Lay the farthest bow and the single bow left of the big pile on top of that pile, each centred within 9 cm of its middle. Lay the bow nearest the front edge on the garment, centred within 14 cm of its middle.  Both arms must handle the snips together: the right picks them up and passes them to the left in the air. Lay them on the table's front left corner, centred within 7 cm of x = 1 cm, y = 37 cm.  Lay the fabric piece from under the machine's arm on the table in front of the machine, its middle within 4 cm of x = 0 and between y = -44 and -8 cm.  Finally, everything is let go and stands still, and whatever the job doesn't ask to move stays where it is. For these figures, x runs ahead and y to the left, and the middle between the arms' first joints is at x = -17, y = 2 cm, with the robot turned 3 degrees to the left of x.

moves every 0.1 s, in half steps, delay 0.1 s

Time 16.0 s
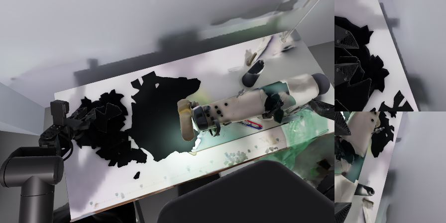C572 R601627311447560560577504564108e622631208 L417693317513569571598500481029e420639191

L500504498
L500504498
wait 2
L499490494
L500476490
L509460479
L519446471
L546462453
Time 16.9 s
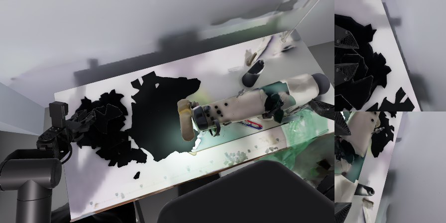C572 R601627311447560560577504564108e622631208 L419689313514571569598499481029e420638188

L571484437
L593504424502504498500
L594504422
L592506420
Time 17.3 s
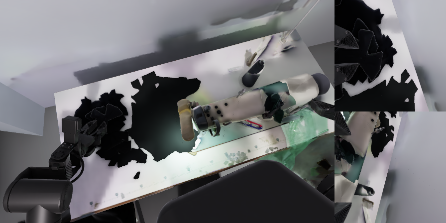C572 R601627311447560560577504564108e622631208 L435688297514570570598500480029e427638173

L594504420502502498500
L596506418502504498500
L598506419
L598506419500504498500e547462423
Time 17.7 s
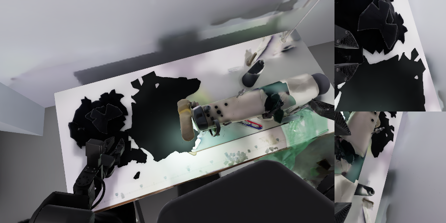C572 R601627311447560560577504564108e622631208 L453690281515570570598501479029e436634157

L598506421e542456430
L584504433
L572504443
L547498463
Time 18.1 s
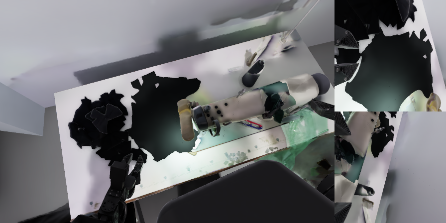C572 R601627311447560560577504564108e622631208 L468692268516570570597500478029e442627146

L532496477
L511492496
L504492503
L497490508
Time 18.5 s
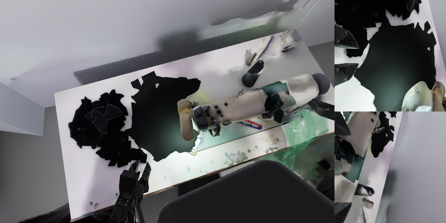C572 R601627311447560560577504564108e622631208 L474693263517570569597499477029e443623142

L497490508
L497490508
L497490508
L497494506
L497496504
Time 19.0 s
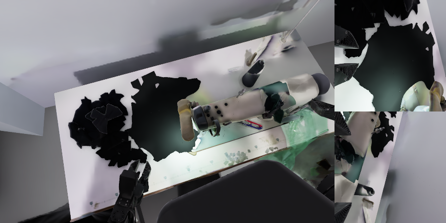C572 R601627311447560560577504564108e622631208 L474692264517570570597499477029e443623142

hold
hold
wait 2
L502512512500502500500
L506524523
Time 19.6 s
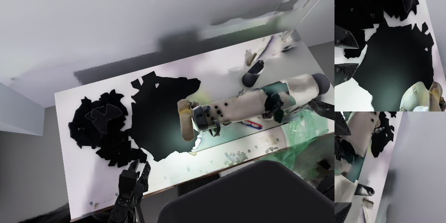C572 R601627311447560560577504564108e622631208 L474692265517569570597500477029e443624143

L507534530
L509538530
L507534521
L506526511
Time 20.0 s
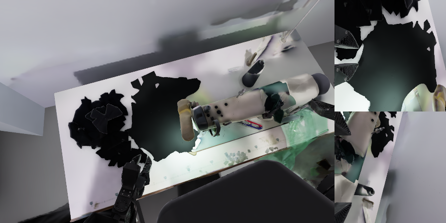C572 R601627311447560560577504564108e622631208 L474699270517569570597500477029e443630148

L504516503
L502508500
L502504500500500500471
L502502500500500500471
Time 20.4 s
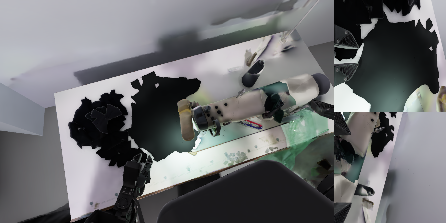C572 R601627311447560560577504564108e622631208 L475701271517569570597500477020e444631149

L504502499500500500480
L502502500500500500491
L502502500500500500491
L502502500500500500491
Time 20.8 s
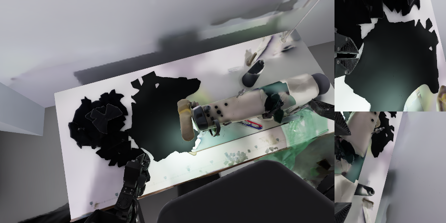C572 R601627311447560560577504564108e622631208 L475701271517569570597500477010e444631149

hold
hold
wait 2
L498486500
L498472500
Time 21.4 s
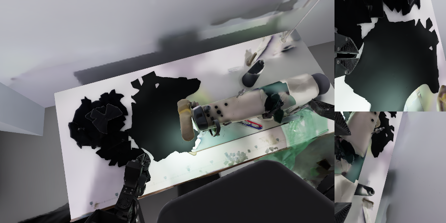C572 R601627311447560560577504564108e622631208 L475701271517569570597500477010e443631149

L494450501502508498491
L488436498502516498491
L472408499506526499491
L465390500509534497491
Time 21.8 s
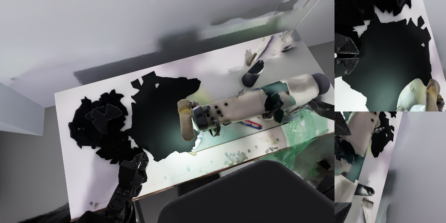C572 R601627311447560560577504564108e622631208 L474691270524568569595498468010e438628148

L457384501510536502491
L458384499510536502491
L464400500508530501491
L463418502508524501491
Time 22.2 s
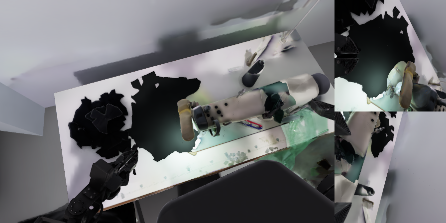C572 R601627311447560560577504564108e622631208 L468668270544563564583498445010e426618148

L475446502504516501491
L481468503504508503491
L494484501
L498494500
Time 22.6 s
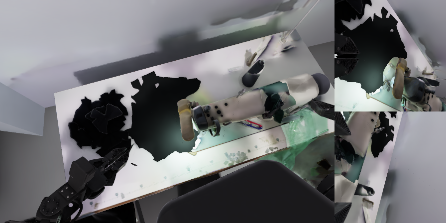C572 R601627311447560560577504564108e622631208 L464658270550561561577501437010e423615149

hold
hold
hold
hold
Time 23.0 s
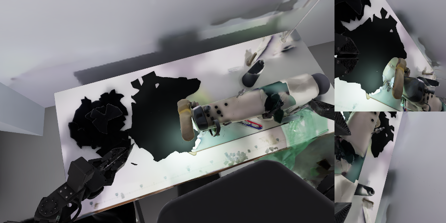C572 R601627311447560560577504564108e622631208 L464658270550561561577500436010e423615149

hold
hold
L506502513498504500491
L512502526498508502491
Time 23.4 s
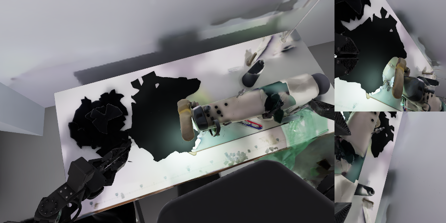C572 R601627311447560560577504564108e622631208 L465658270551562560577500436010e421615151

L522502564499516504491
L534504591499522504491
L538502616499526508491
L541502618499528508491
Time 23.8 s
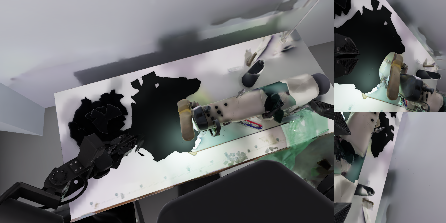C572 R601627311447560560577504564108e622631208 L470659282557564552569499427010e409619171

L529498586501520506491e478516634
L535500597499524506492e497518643
L543506610497528506492
L546514605499530506492
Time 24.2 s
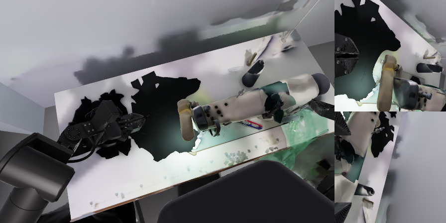C572 R601627311447560560577504564108e622631208 L478661303563567539553499415009e405623202

L543526582499530506492
L532544550497518506492
L526552529499506504492
L520568499
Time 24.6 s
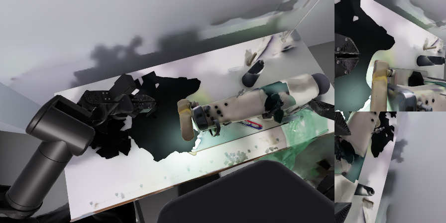C572 R601627311447560560577504564108e622631208 L486666315566569530541501409009e409625220

L515586484
L517592468
L518590464
L516590462e520532463
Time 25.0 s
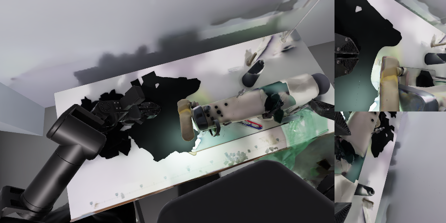C572 R601627311447560560577504564108e622631208 L489681312565569530541501409009e412630217

L514586464e522532465
L515566470
L510550477
L507536485
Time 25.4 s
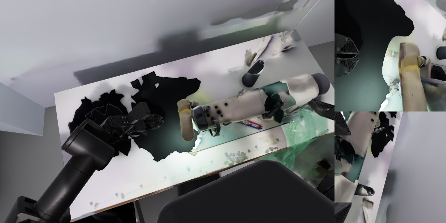C572 R601627311447560560577504564108e622631208 L491696306565570530541501409009e415634211

L506530487
L503516494500500500522
L503508496500500500522
L500504498498500500518
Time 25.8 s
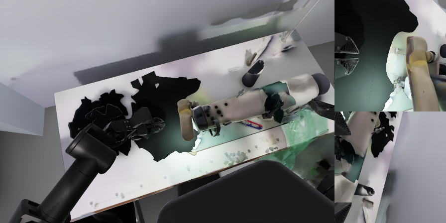C572 R601627311447560560577504564108e622631208 L492700304566569530541500409017e416636210

L500504500498500500507
L500504500
hold
hold
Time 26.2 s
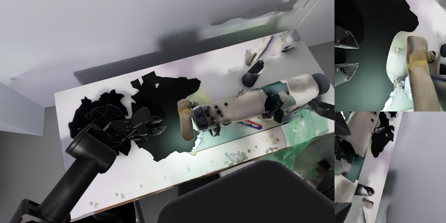C572 R601627311447560560577504564108e620632206 L492700304566569529541500409030e416635210

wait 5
R502506486500502500500 L496488499
R505510472502504500500 L492476497
R512524439502508500488 L478452488
R518534414504512499488 L468432483502504500500
R520550402504518499480 L455434468502510500500
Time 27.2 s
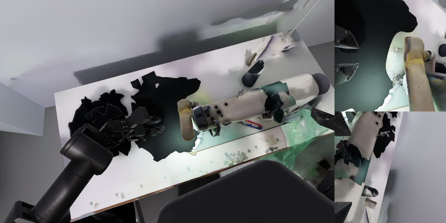C572 R603630303449558563579502562104e614630196 L489695302566570528540499409030e413633208

R518558402504520501485e484056264 L448440457502514498500
R525580397498522500482e520028339 L463454443502520498505
R528596389499528506488e505108408 L489460431503526496505
R534616394494534509486e503222460 L520462412501530494510
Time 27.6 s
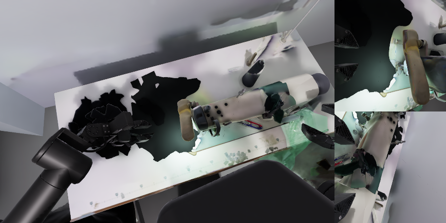C572 R601639293451557566578496563083e607602169 L482684292569569521529500404032e405624201

R532636402491530507490e509338493 L537464401501532496508
R508652428485516504487e530458515 L551466399501532494511e491484466
R480642472488504502491 L557470402501528494508e497492469
R472624510494500501488 L550474417501524494509
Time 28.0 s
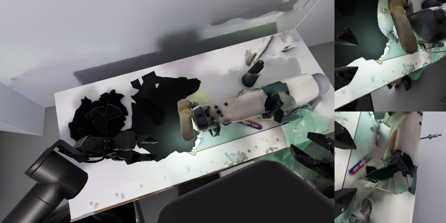C572 R605664280460560569586499551069e611577167 L489678273574566506508500400043e401618195

R472618520496500501491 L542478428501524496506
R468604537498500502489e554574551 L528486452500516498505
R463592553500500502492e557572560 L519490469500510498500
R458570556500496502493 L509494485
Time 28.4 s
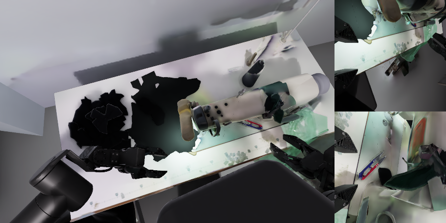C572 R600687285461562568586500550057e619593173 L496675261576565497495500400051e401617193

R464550559 L505496493
R474526548 L503496496
R482514534 L503496496
R493508515 L503496496
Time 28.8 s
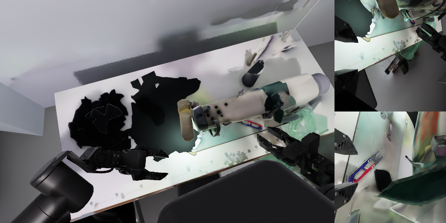C572 R594696295459561568586500551052e624604182 L497674260576565496494500400051e401617193

R497504506
hold
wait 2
R492504511500496498500
R483508519500492498500
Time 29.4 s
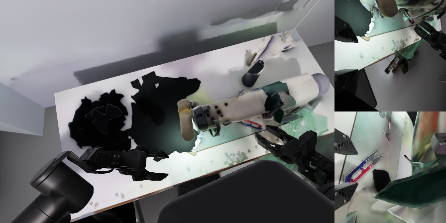C572 R593697296459562567585500552052e625606185 L497674260576565495494500400051e401617193

R466512537500484500500
R454518547500478500500
R460516546502480500500
R470514536500486502500
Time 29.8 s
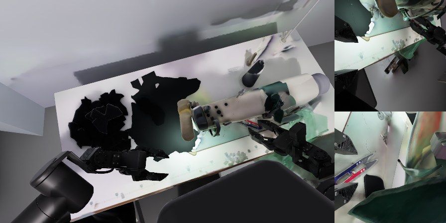C572 R587700303452562562579500561052e628611191 L497674260576565495494500400051e401617193

R483516517500494500500
R490514509
R496516501
R500514502
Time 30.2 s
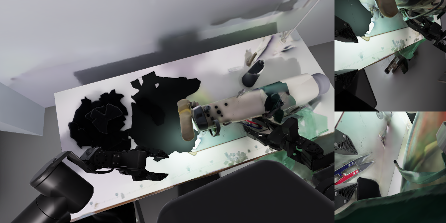C572 R584703306449562560576500565052e629615196 L497674260576565495494500400051e401617193

R500508502500500502487
R500504500500500502487
R495500493500500500484
R492500485500500500490
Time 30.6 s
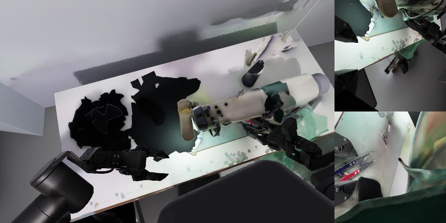C572 R584705307449562560576500564041e629616197 L497674260576565495494500400051e401617193

R491502480500500500491
R491502478500500500495
R487502478498500502494
R487502478
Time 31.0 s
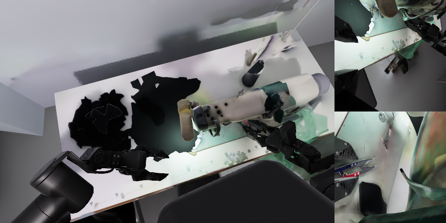C572 R582704304449561560576499565031e628615195 L497674260576565495494500400051e401617193

R487502480498500500493e487500482
R487502482500500500495e487500482
R492502487500500500473
R497502491498500500474
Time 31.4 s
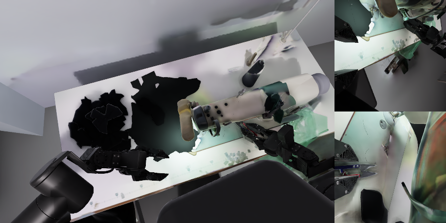C572 R579704301449561560576499565026e627615192 L497674260576565495494500400051e401617193

R499504496498500500475
R501504496500500500475
R501502496500500500475
R501504496
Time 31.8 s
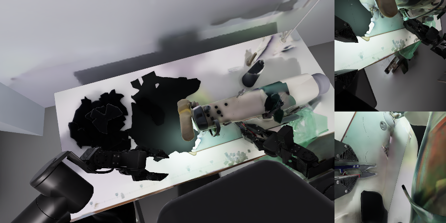C572 R579704300449561560576499565025e627614192 L497674260576565495494500400051e401617193

R500502498
R500502498
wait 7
R501490492
R502478488
R494468465500486500490
R481460444502472502490
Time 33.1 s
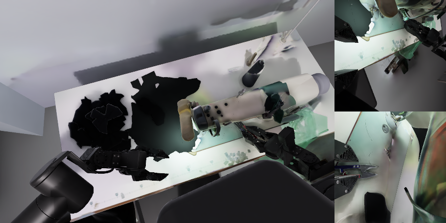C572 R579702296447562557574501567025e628610190 L497674260576565495494500400051e401617193

R471462418502458500490
R461462404502448500490
R438462411502452500490
R419464426502462500490e507472495
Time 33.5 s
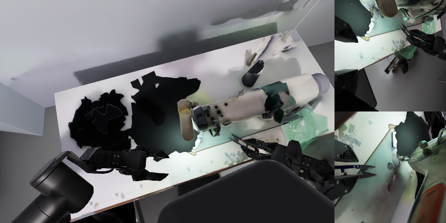C572 R571696278432563538549501587025e632601189 L497674260576565495494500400051e401617193

R388462443504468503490e501494496
R375464459504474503490
R363460470503474505490
R361458473503474507490
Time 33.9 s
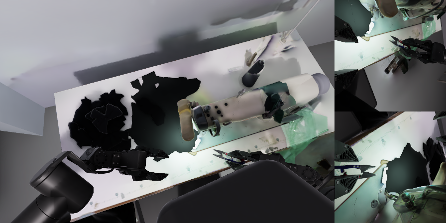C572 R552692267427564525533501594025e633599191 L497674260576565495494500400051e401617193

R360458475503472505490
R360458475503472505490
R374458479505476507490e488576547
R389462482503480507490e479576541
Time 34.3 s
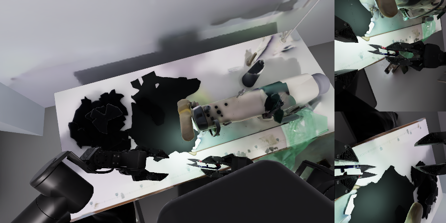C572 R527688261424564511516501599025e634609199 L497674260576565495494500400051e401617193

R422472491503486505490
R447474500505490507490
R475484502503494505490
R489488504
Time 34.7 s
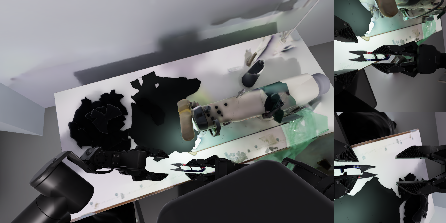C572 R514684258422562505507501600025e631619205 L497674260576565495494500400051e401617193

R495490505
R495490505
R495490505
R495492503
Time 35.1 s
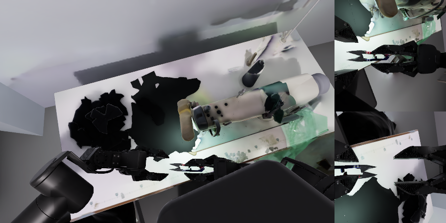C572 R513684258422562505507501600025e631620205 L497674260576565495494500400051e401617193

R498496502
hold
hold
hold
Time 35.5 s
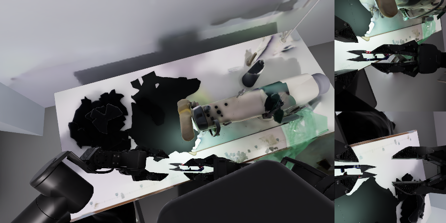C572 R513683258421561505506500600025e631620205 L497674260576565495494500400051e401617193

L508508499
L518516499500498500500
L533528497498496498500
L541536495498496498500
L537534494
